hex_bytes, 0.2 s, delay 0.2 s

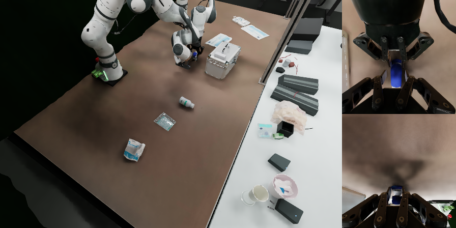R 182 853 1171, 38 67 64, -86 -1 51, 34. L 198 838 1195, -1 100 -3, -86 1 52, 58. Camera 868, 1 81 58, 100 -1 0

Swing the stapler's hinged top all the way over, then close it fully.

7E87F67F47F680B7F9FFF8008008007E97FD7F8CAB
